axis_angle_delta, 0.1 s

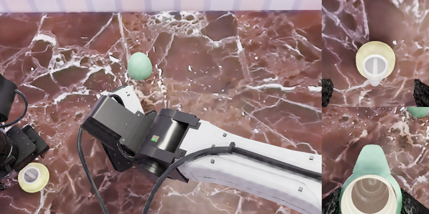R 248 72 115, 44 25 -86, 49 -87 0, 63. L 199 292 69, 0 1 -100, 70 -71 -1, 89. Camera 2 -2 761, 43 2 -90, 0 -100 -2

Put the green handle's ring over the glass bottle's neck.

right position: 0.0 0.2 -1.0; rotation: -0.85 0.53 0.03 0.6; gripper: 5.3
left position: 0.0 0.0 0.0; gripper: 9.0
